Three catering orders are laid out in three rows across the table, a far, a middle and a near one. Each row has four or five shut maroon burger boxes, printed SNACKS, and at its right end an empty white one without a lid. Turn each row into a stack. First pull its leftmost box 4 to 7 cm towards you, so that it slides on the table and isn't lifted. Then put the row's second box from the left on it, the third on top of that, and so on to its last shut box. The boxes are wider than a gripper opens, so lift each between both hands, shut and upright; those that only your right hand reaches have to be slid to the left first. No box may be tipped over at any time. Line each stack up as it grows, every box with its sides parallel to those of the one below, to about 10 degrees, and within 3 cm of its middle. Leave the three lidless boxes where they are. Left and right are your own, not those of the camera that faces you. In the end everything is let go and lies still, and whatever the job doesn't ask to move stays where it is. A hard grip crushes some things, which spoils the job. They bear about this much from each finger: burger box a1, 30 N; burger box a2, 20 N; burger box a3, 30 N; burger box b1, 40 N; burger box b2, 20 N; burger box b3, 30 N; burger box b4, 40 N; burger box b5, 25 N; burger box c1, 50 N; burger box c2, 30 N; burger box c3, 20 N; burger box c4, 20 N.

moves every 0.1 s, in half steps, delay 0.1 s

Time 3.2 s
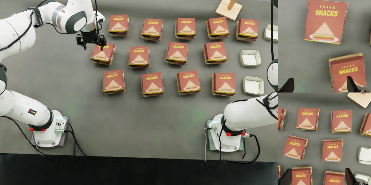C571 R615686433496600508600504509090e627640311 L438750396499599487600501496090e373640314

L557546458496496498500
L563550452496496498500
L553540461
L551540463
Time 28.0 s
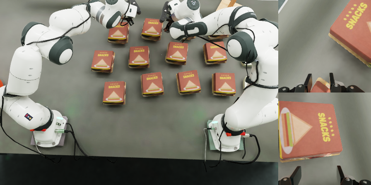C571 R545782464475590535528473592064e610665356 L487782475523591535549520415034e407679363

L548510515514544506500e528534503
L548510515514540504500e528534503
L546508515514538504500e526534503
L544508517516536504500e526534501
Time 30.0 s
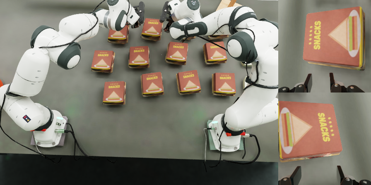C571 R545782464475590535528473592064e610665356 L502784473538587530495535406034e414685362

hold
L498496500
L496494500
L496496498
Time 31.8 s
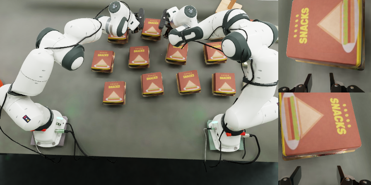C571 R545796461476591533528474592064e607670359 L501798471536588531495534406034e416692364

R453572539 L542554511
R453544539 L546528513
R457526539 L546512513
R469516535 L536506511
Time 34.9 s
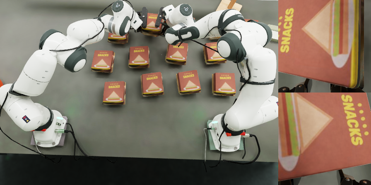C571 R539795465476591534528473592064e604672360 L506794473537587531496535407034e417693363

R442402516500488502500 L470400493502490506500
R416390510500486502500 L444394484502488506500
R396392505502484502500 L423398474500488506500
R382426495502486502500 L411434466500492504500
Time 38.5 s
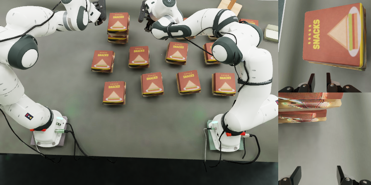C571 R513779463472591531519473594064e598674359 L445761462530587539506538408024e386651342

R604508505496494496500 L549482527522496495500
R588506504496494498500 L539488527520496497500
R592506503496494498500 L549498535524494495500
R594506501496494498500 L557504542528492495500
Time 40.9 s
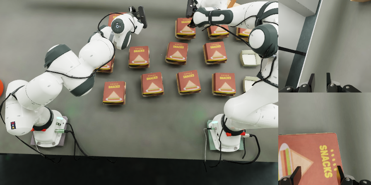C571 R585782472476593527515476596064e631663357 L499767470527566570525566429024e433684333

R590502482496494500500 L526560511485498520500
R574502482496496498500 L522546515490500518500
R557502480496496500500 L522546517490502518500
R541502479494496500500 L518544518490502518500
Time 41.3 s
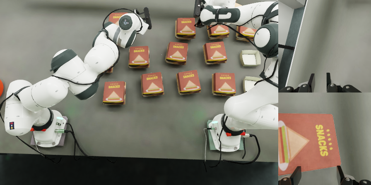C571 R596782472477593527514476596064e636662356 L503773468521575563522559423024e436689332

R533502479494496500500 L514542518490500518500
R531500481496496500500 L513538520494500518500
R530500483 L509534524496502516500
R528500483 L505532526498502514500
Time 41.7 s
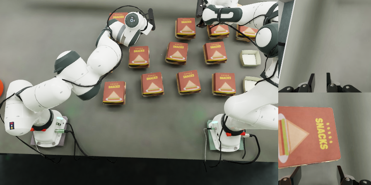C571 R599782472477594526514477596064e637662356 L507778466516580557519555418024e437693332

R523500481 L503530526498502514500
R519500481 L501530526496502514500
R518500482 L501528526496502514500
R518502482 L501526526498502512500
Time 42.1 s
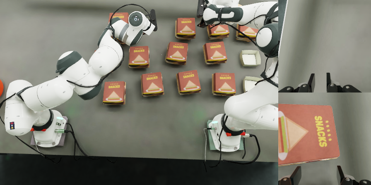C571 R600782472477594526513476596064e637662355 L508781465513583554518552416024e438696334

R518502482 L497522528500502510500
R518500484 L495520528502502508500
R514500488 L493518528504502508500
R508500494 L491516526504502508500
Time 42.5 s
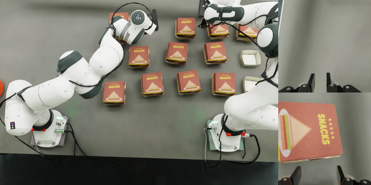C571 R602782470476594525513478597064e638662355 L509782465512584553517550415024e438697335

L491514524504504508500
L491514524504504508500
L493512522504502506500
L494510516
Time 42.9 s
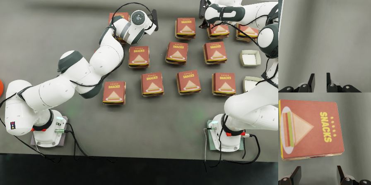C571 R603782469476594524512478597064e638661354 L509783467511584553516552416024e438699336

L498504510
R496502502
R496500502 L502496498
R498500504 L502496496
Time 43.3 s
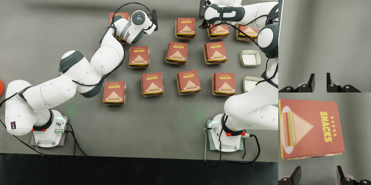C571 R602782469476594524512478597064e637661354 L508784469510583554514553416024e438701338

L498498496
R500500504 L498498496
R500500504 L496500496
R500498504 L498500496
R500498504 L498500496
R498498504 L498500496
R500498504 L498498496
R500520504 L498516496
R500542502 L498534496
R500572502 L498560496
R498598502 L500580498
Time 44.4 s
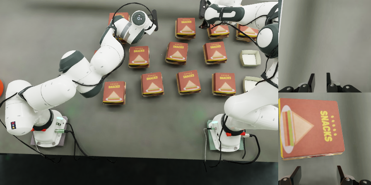C571 R603783469477594524512478597064e637662355 L508785468509584554515552416024e438702338

R496612504 L500586504
R490618504 L504590510
R484618506 L506590514
R470592511 L510570514
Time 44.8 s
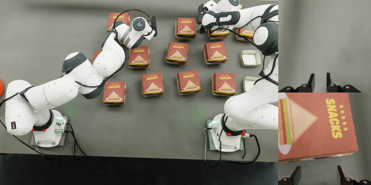C571 R603796468476594524513479597064e637667360 L507798467507584553514552416024e439707338

R460570517 L514552516502502494500
R443542522502492502500 L516528516502502494500
R433524526502488502500 L516512516502502494500
R423516526502484504500 L516504514502502494500
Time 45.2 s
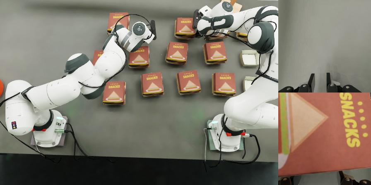C571 R597805468475594523511479597064e635672365 L506805467507584553514552416024e439712340

R415514522502482506500 L514502512502502494500
R406516517500484508500 L512504510502502494500
R402520511500486510500 L510506510
R408522509500488508500 L510506510
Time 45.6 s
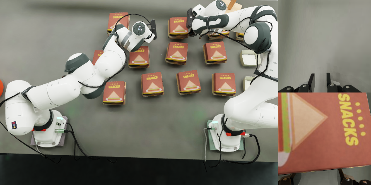C571 R585804470471593523506478597064e633675367 L507805467508584554514552416024e439712340

R406522507500492508500 L508506508
R404520505498496508500 L506504504
R398518503498498510500 L504502500
R422518504498500508500
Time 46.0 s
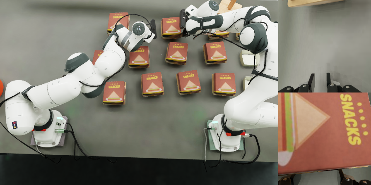C571 R572805469467592521502478598064e629677368 L508806469509583554515553416024e439713341

R420516504498502510500
R416516506498504510500
R404516505498504512500
R418516506500504510500
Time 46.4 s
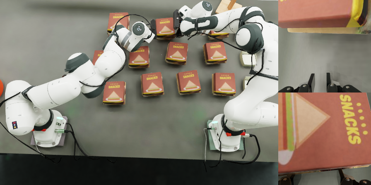C571 R561805468464591520501479598064e626679369 L508806469510583554515553416024e439713342

R414516506500504510500 L502500498
R410516506500506512500 L506500498
R422516508500506510500 L508500498
R438516510500506510500 L512500500
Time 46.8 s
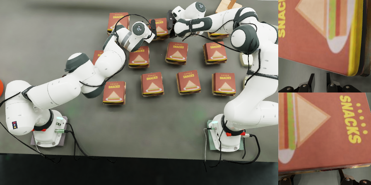C571 R549805467461590520501479598064e622681370 L509806469510583554515553416024e439713342

R456516511500506508500 L516502500
R472516513498506506500 L512502502
R476514511498506506500 L512500502
R476504507498504506500 L508490504
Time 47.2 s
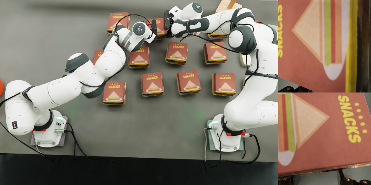C571 R545805468460589520502479598064e620683371 L510806468511583554514553416024e439714342

R476494507498504506500 L508480502
R476466505498504506500 L508454502
R476440503498504506500 L508430500
R478432499496504504500 L508424496
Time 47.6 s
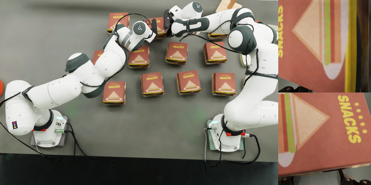C571 R545804469460589521502478597064e620683371 L510804470510583555514553417024e439714342

R480432493496504504500 L510424488
R480450487494504504500 L510444484
R476472483494504504500 L505466480
R475488479494504506500 L503482478
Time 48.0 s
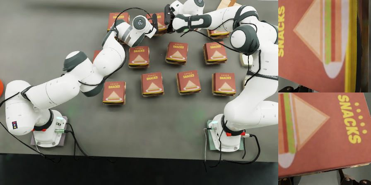C571 R545796471460589522502477597064e620679369 L510795471511583555515553417024e438710342

R473496479494504506500 L503490478
R475498479494504506500 L503490480
R475498481494504506500 L505488480
R478496483496504506500 L508486482
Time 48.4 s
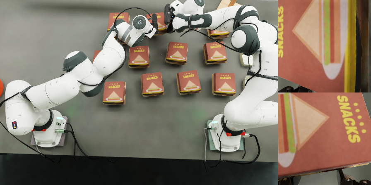C571 R545795470460589521503478597064e620678369 L510795471510583554515553416024e438709341

R480496487 L510484486
R480494491 L510486490
R480494493 L510488492
R480494495 L510490492
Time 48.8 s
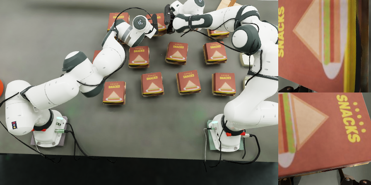C571 R545795469460589521504479598064e621678369 L510795470510584554514552416024e438708341

R480494495 L512490492
R482494494 L512490492
R482494494 L512488492
R482494494 L512488494
R482494494 L512488494
R482494494 L512488494
R482494494 L512488494
R482494494 L512490494
R478480495 L508474494
R474466495 L504460496500502500500
R464430497500506502500 L494422500500506500500
R456398499500508502500 L486390502500508500500
R448368499500508502500 L478360505498508500500
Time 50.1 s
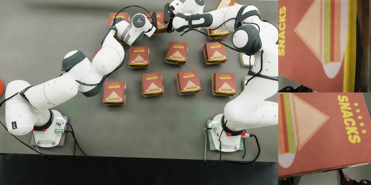C571 R543791470459589521506479598064e621676367 L508790471510583555513553416024e438704340

R442350498500508500500 L474346501498510500500
R440346498498510500500 L470342501496510500500
R438348498498510500500 L468346499498510500500
R424372496498510502500 L454370495498508498500
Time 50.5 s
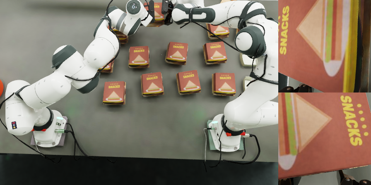C571 R538770470460589523510479597064e619668361 L503767474512583554508553416024e434691339

R410394494500510502500 L440392490498508498500
R396436491500508502500 L425436482498506500500
R388470487 L417468474
R386490487 L415486472
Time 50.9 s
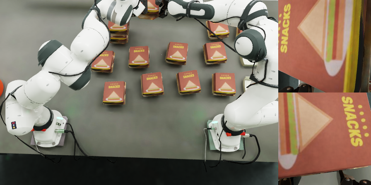C571 R527754469461588525515480597064e614664356 L493751475514584552504552415024e427678337

R386502489502502498500 L417494472502504498500
R384506495 L415494472
R382512499 L415492474504504496500
R406512509 L437488478
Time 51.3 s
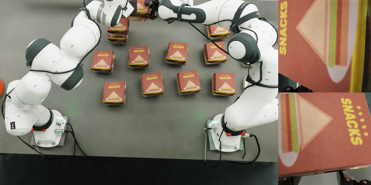C571 R513753464461589525517480597064e607665355 L478752472514585552502552414024e422669333

R408512513502502500500 L439488478
R406512515 L437486478
R396510513 L425486478502504498500
R412510518 L443486480
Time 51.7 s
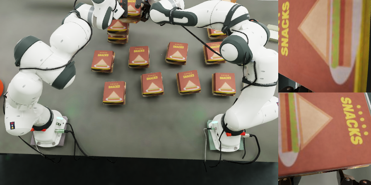C571 R501753461462589524517482597064e601669356 L466753470514584552502552415024e416663332

R412522516506502500500 L443498480
R412532516506502500500 L443508480
R422532518506502500500 L451510481
R435542522506502500500 L464522485
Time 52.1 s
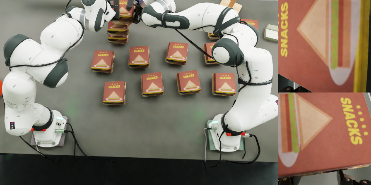C571 R490755458462589524517482597064e595674357 L455755467514585551501552414024e411658331

R449546525506502500500 L480528489502502496500
R467540529508502500500 L496522494502502494500
R477532533508502500500 L508514500502502494500
R489520532508504500500 L508500502502502492500
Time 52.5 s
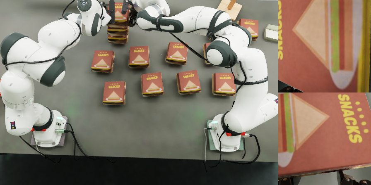C571 R484761457462590523517483597064e591678358 L450761465513585551500552415024e409657332

R497512534508504500500 L504490504502502492500
R527506533510504500500 L482478506502500492500
R557504530510502500500 L460468505502500494500
R561506528508502500500 L460468503502500494500
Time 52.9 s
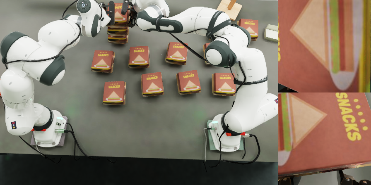C571 R484762458461589523518482597064e591679359 L449762466514584552499552415024e409657333

R587506520506500496500 L458448503500500494494
R602502511506498494500 L458432503500500494494
R616498505506496494500 L460416501500502496494
R596498501504496494500 L470434497
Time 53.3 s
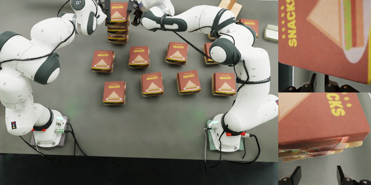C571 R493762461461589525520481596064e596676359 L444756467515584553501553415018e404654332

R598502499504494494500 L482432490
R600506501504494494500 L492428490
R610512503504494494500 L498416492496498496500
R592510503504494494500 L500430496498496496500
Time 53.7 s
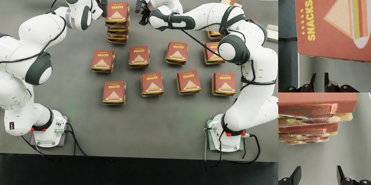C571 R504762461463589525519481596064e602670358 L442746466516584552499553415018e399650329

R596512505504494492500 L518440500496496492500
R598512505504494492500 L534450501494496490500
R606512507504494492500 L548454505494494488500
R590510508504494494500 L542458507496494490500
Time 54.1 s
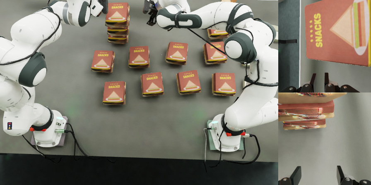C571 R516764462465590525518480596064e607667357 L446740465519584551501551414018e396648326

R596510507504494494500 L556466508494494486500
R598510507504494494500 L570476508494494484500
R606512507504494494500 L584482510492492482500
R592508507504494494500 L566486516494492486500
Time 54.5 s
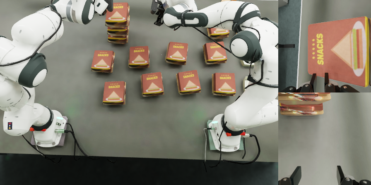C571 R528766463467591525516480597064e612664356 L456736462524585548504548412018e397649327

R594508507504494494500 L567490522494490486500
R596508507504494494500 L573494526494490486500
R606510507504494492500 L583494526492490484500
R590508506504494494500 L567496526494490488500
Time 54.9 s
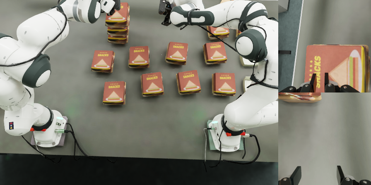C571 R540768465469592524514479597064e616663355 L468736461531584544508544411018e400651328

R594508505504494494500 L571498528494490488500
R596508505504494494500 L575498528492490486500
R606508507504494494500 L587498526492490484500
R590506508504494494500 L569498528494492488500
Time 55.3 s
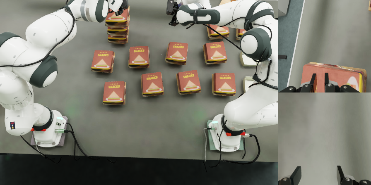C571 R552770466471593524512479597064e621661355 L480735460536584542513540409018e405654330

R592506507504494494500 L561512530498490492500
R596506505504494494500 L557526530498490494500
R604508505504494494500 L561536530500490494500
R590504504504494494500 L551532533502490496500
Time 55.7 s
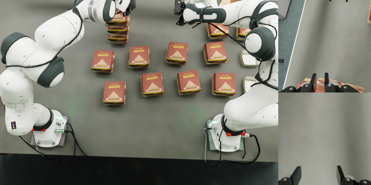C571 R564771467472593523510479597064e625660354 L490737459539583540515537408018e410657331

R594504501504494494500 L543546537506488500500
R596504501502494494500 L537560541510488504500
R604504501502494494500 L535574541514488506500
R590502500502496494500 L529562539512488506500
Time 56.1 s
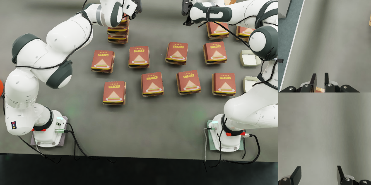C571 R576773468474594523509478597064e629660353 L497745460537583543517539409018e416663333

R594504499502496494500 L529568537514488508500
R596504497502494494500 L531568537514488508500
R606506497502494494500 L533576535516488510500
R592504497502494494500 L527562535516490510500
